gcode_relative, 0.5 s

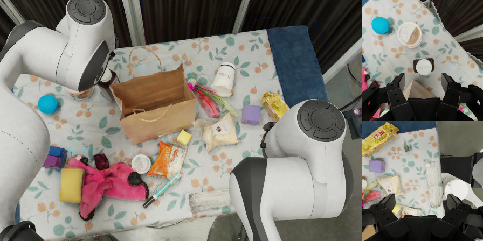R 322 -251 309, -3 1 -100, -100 3 3, 85. L 616 149 238, 10 13 -99, 79 -61 0, 60. Camera 203 -45 1143, 26 -1 -96, -6 -100 0

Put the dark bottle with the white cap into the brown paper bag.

T2 G91 G1 X7.8 Y7.1 Z-55.4 A0.2 B-0.3 C2.7 S60.0
